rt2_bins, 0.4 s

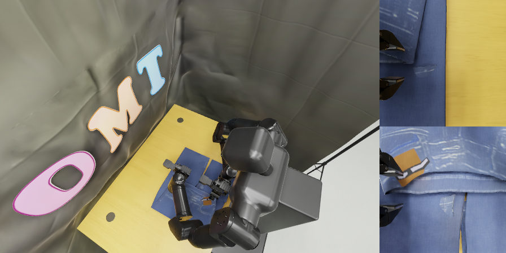R 136 13 59, 14 7 -99, 0 -100 -7, 43. L 396 13 57, 21 -5 -98, 0 -100 5, 39. Camera 118 365 1309, 27 -50 -82, -88 -48 0

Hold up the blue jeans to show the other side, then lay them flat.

0 128 128 117 128 128 128 150 128 127 117 128 128 128 159
